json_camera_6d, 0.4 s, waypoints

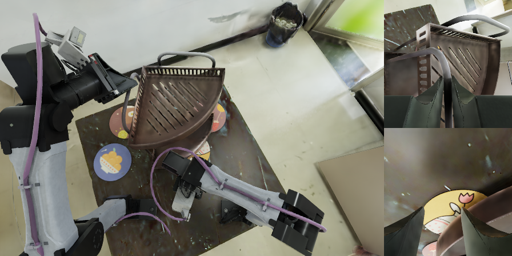R -1 178 748, -12 41 90, -95 -32 2, 48. L -158 -117 501, 49 -55 68, 74 -14 -65, 10. Camera 838, 0 -32 -95
{"right": {"position": [-0.001, 0.178, 0.748], "rotation": [-0.296, 0.854, -0.428, -0.948, -0.319, 0.020], "gripper": 0.048}, "left": {"position": [-0.158, -0.117, 0.501], "rotation": [-0.455, -0.825, -0.336, 0.743, -0.144, -0.654], "gripper": 0.010}}

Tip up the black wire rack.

{"right": {"position": [0.018, 0.158, 0.700], "rotation": [-0.570, 0.655, -0.497, -0.762, -0.647, 0.021], "gripper": 0.047}, "left": {"position": [-0.159, -0.109, 0.495], "rotation": [-0.455, -0.825, -0.336, 0.760, -0.162, -0.630], "gripper": 0.048}}
